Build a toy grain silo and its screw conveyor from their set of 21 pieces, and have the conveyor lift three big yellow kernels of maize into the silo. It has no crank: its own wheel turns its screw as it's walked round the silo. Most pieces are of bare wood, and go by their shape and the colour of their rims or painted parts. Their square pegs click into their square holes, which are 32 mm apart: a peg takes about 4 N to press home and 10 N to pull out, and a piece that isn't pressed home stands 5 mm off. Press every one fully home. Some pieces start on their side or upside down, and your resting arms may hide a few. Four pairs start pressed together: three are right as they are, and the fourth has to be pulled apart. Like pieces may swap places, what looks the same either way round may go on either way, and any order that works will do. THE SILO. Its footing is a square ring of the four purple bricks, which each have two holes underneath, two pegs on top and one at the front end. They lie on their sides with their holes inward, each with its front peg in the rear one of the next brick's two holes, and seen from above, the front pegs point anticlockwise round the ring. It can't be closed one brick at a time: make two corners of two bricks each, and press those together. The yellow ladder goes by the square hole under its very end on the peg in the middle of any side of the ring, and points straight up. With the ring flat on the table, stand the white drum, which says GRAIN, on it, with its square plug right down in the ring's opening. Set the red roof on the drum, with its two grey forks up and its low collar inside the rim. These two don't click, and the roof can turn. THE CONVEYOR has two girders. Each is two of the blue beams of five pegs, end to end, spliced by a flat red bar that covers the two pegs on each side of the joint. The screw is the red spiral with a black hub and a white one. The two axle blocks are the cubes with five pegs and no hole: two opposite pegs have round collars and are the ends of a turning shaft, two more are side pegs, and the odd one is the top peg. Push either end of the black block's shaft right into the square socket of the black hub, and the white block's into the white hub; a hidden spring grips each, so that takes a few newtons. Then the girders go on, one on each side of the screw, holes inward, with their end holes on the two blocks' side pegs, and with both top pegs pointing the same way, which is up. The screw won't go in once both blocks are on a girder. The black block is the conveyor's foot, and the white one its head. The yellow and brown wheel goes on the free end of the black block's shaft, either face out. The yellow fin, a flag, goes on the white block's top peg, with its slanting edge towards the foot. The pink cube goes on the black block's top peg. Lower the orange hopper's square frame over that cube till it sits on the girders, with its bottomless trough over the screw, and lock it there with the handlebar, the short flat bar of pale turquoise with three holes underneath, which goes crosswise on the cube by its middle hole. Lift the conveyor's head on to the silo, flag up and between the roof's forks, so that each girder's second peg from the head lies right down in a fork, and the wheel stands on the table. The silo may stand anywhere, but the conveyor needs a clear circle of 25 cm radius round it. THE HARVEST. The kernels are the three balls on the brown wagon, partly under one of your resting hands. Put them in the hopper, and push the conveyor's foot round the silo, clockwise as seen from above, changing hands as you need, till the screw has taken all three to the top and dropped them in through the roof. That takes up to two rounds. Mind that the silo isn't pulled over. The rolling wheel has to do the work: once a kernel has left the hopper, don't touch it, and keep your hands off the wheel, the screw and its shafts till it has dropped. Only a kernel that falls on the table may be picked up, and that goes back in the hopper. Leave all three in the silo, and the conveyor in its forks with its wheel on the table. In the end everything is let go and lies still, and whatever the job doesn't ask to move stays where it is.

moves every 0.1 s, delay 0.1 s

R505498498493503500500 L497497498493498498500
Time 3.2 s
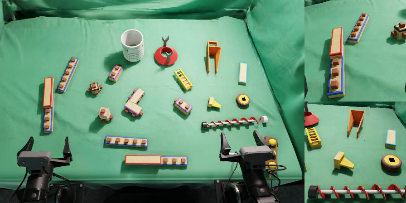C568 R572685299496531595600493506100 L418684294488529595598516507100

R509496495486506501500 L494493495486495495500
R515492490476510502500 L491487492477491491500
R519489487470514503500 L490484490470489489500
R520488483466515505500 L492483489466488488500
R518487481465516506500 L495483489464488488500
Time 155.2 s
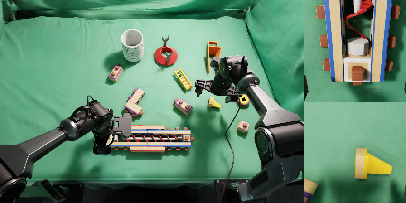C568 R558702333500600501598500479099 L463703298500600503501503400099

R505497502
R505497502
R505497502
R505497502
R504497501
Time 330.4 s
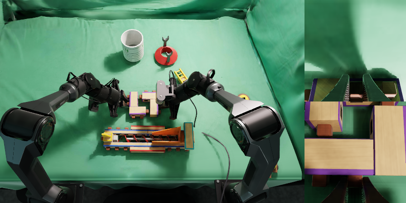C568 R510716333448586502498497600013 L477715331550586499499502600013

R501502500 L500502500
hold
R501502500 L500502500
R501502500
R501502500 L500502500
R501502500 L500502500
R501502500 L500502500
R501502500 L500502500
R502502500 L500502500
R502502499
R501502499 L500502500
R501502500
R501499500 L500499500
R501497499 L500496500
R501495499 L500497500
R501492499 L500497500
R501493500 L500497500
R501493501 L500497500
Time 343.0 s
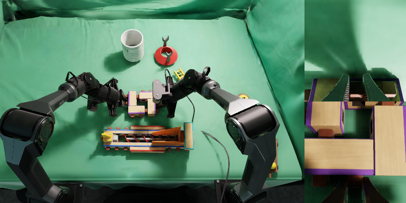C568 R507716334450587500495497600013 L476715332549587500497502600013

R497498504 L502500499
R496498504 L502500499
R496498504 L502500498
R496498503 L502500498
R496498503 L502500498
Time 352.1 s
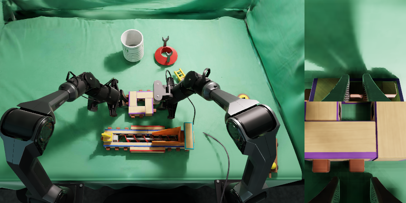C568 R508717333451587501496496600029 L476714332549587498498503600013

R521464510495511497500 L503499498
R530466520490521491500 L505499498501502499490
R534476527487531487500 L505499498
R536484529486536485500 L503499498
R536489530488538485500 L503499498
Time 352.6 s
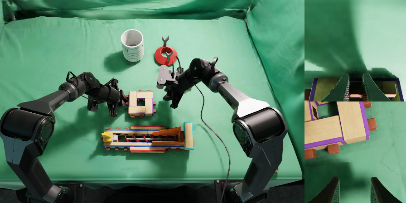C568 R516705340460591505521504598029 L476715332549587499498503600013

R538492530490540485500 L503499498
R539491529493540486500 L503499498
R539489529495541486500 L503499498
R535493526498537488500 L503499499
R532497523499533489500 L503499499
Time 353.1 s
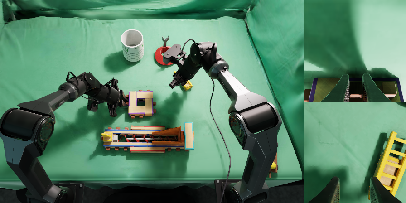C568 R529701353483598511570505571029 L476715332550587499498503600013

R522508515500521493500 L502499499
R513516510500511496500 L502499499
R507513506500503498500 L502499499
R505508504 L502499499
R505503503 L502499499
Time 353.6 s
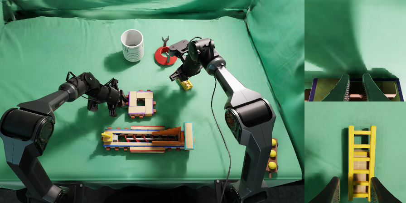C568 R535705357493599512585499553029 L476715332550587499498502600013

R505501503 L502499499
R505501502
R505501502
R504500502
R503500501
hold
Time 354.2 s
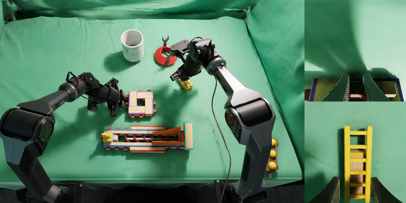C568 R536705358494599513585499553029 L476715332550587499498502600013

hold
hold
hold
hold
hold
R500514503500500500520
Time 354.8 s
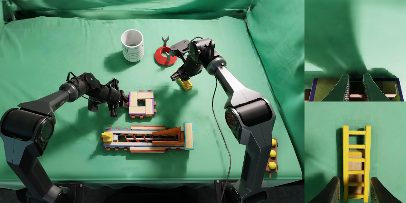C568 R536705358494599513585498553029 L477715331550587499498502600013

R499527506500500499520
R499532506500500499509
R498531505
R498518503
R498507502
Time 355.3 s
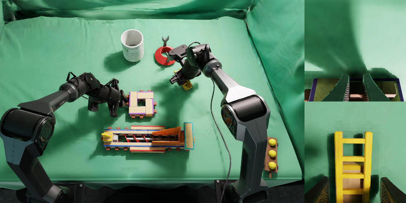C568 R536715359495599513585498553049 L477715331550587499498502600013

R498501501
hold
hold
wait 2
R499500500500500500460
R499500500500500500460
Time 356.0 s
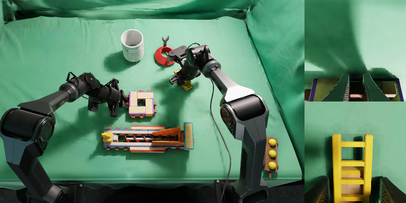C568 R536716360495599513585497553034 L477715331550587499498502600013

R499500500500500500467
R499500500500500500470
R500499500500500501470
R500499500500501501470
R500484499500500500490
R501468498500499500490
R516467493499485498490
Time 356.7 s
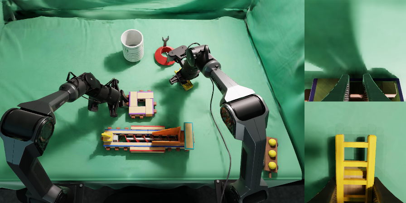C568 R536715360495599513585497553031 L477715331550587499498502600013

R532471488498472496490
R543484483498462496490
R547494478496459496490
R543499474496458498490
R539499472496457499490
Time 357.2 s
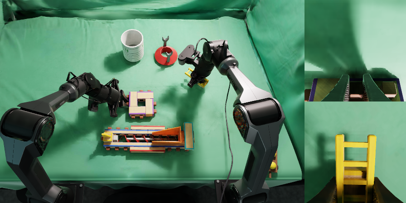C568 R550708357495599510555495583031 L477715331550587499498502600013

R536499470497457501490
R534499469497457502490
R531500467498458504490
R528500466499458505490
R520510472499467505490
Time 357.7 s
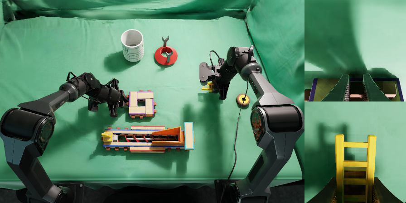C568 R566709348491600502497498600031 L477715331550587499498502600013

R513519479499475504490
R505522489500487503490
R501521496501495502490
R499514498
R499508497
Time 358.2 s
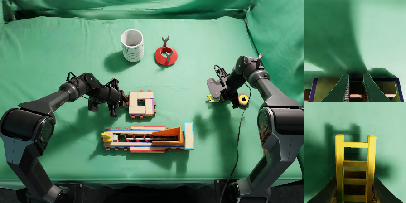C568 R571716342488599499470497595031 L477715331550587499498502600013

R498503496
R498502496
R498502496498501502490
R498502496498501502490
R498502496
R499502497
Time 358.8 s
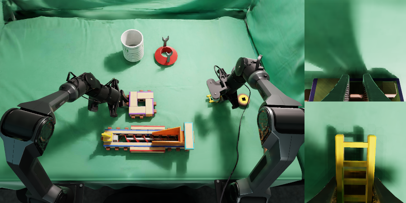C568 R571716342487599500470497595031 L477715331550587499498502600013

R499502497
R499501497
R499501497
R499501497
R499501497
R499501497
R499501497
R499501498
R499501498
R500501498
R500501498
R500501498
R499501498
R500501498
R500501498
hold
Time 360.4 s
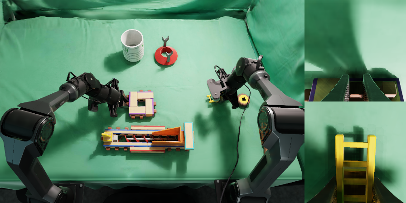C568 R571716342486599499470497595031 L477715331550587499498502600013

hold
R500501499499500500520
R500501499499500500520
R500500500500500500516
R501497507503500499500
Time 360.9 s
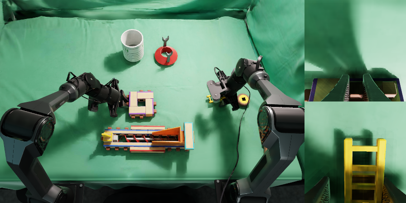C568 R571717340486599495470500595049 L477715331550587499498502600013

R501497507503500499500
R501497507503500500500
R501497507503500500500
R503483506503500499500
R504468506503501499500
R505460506502512497500
R506458506501522493500
R505469505500532491500
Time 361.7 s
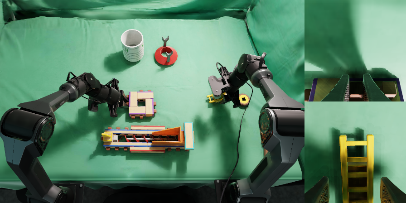C568 R571709341487599498482500598049 L477715331550587499498502600013

R504478503499536490500
R503485502500539490500
R503486502501540489500
R503486503503540489500
R503486503504539489500
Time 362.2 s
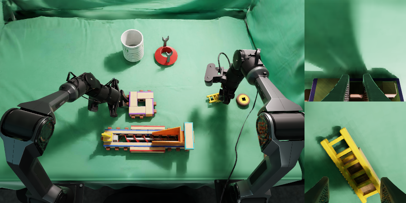C568 R572705341500600499530501596049 L477715331550587499498502600013

R503486503506539490500
R503486503507540490500
R502487503508540491500
R502488503509540491500
R501488502510539491500
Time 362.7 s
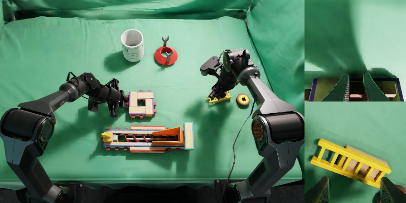C568 R571703340513599500576490565049 L477715331550587499498502600013

R501488502511539491500
R500489501512539492500
R500491501513539492500
R500493500513539492500
R500493500514538492500
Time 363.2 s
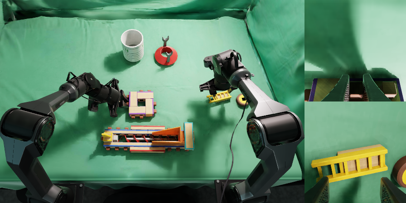C568 R569702339525597502596475513049 L477715331550587499498502600013

R500494500515538492500
R501496499516538493500
R500497499517538493500
R500498499518537493500
R499499501519536494500
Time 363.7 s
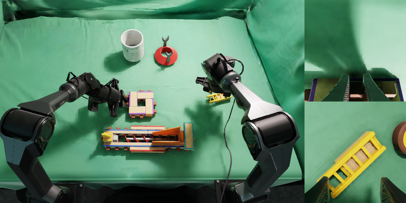C568 R566703338537593505582470451049 L477715331550587499498502600013

R499500501520536494500
R499501502521535494500
R499502502521534495500
R499502502519529495500
R500502503518525496500
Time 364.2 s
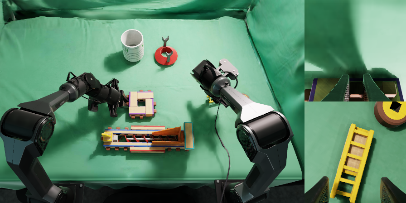C568 R564705338545589508545485412049 L477715331550587499498502600013

R501501502514518496500
R502501502510513497500
R502499503506506498500
R503498503503502498500
R503497503
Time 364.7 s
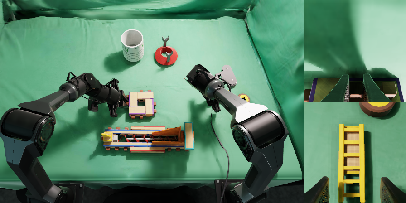C568 R563706338549587510527496404049 L477715331550587499498502600013

R503497503
R503497502
R503496503
R502497502
R501498501
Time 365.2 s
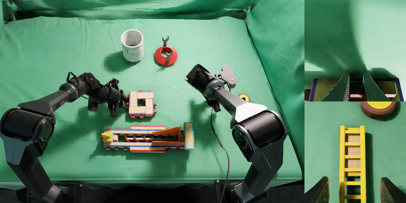C568 R564706339550586511528496404049 L477715331550587499498502600013

R501498501
hold
hold
R507510502
R514521505501499500500
R516527505
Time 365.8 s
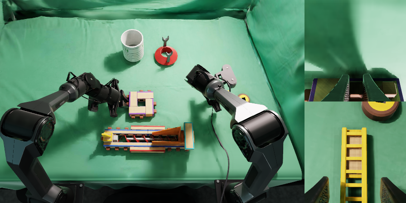C568 R565707339550586512529497404049 L477715331550587499498502600013

R516527505
R510518503
R505509502
R502504501
R502503500
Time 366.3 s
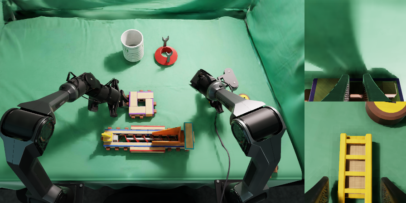C568 R569714340550586513530497405049 L477715331550587499498502600013

R502503500
R502503500
R502503500
R501502500
hold
hold
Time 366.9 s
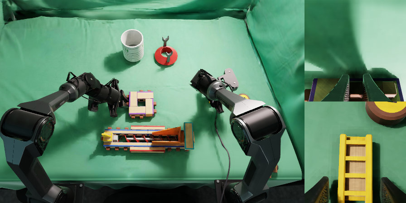C568 R569715341550586513529497404049 L477715331550587499498502600013

hold
hold
R500500500500500500460
R500500500500500500460
R500500500500500500466
R500500500500500500471
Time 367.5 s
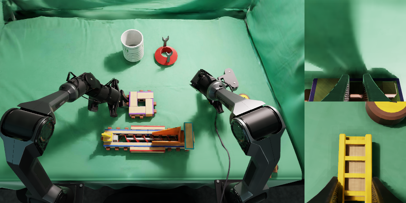C568 R569715341550586513529497404031 L477715331550587499498502600013

R500499499500500500471
R500499500500500500470
R500486499
R500471499
R484467493497501511490
R468467488495503523490
R452479484492502533490
